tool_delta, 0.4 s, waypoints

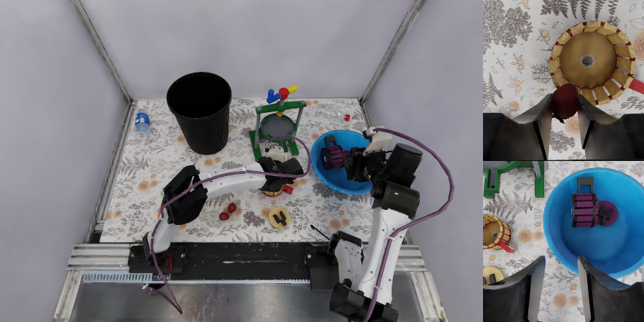R 334 685 402, -14 51 85, 99 0 17, 39. L 83 873 425, -2 82 58, 99 9 -10, 27. Camera 961, -1 86 51, 100 1 0

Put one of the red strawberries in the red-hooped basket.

R500500500500500500501 L517515501495506497496
